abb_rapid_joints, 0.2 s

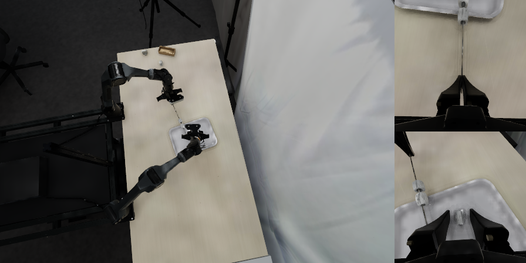R joints 28 155 -132 39 56 -70, 480 74 32, 8 61 -79, 99 -16 -3, 43. L joints 7 114 -74 -22 56 98, 368 291 46, 5 -31 -95, -97 -24 2, 2. Camera 432 -265 1200, 5 28 -96, 98 -18 0
T_ROB_R: MoveAbsJ [27.8,154.8,-132.4,39.1,55.8,-69.9], vmax, fine, tool0;
T_ROB_R: g_MoveTo 43.2;
T_ROB_L: MoveAbsJ [7.0,114.0,-73.6,-22.3,55.8,98.1], vmax, fine, tool0;
T_ROB_L: g_MoveTo 1.6;

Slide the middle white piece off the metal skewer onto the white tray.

T_ROB_R: MoveAbsJ [29.5,150.3,-135.8,34.8,62.7,-72.5], vmax, fine, tool0;
T_ROB_R: g_MoveTo 43.7;
T_ROB_L: g_MoveTo 0.0;
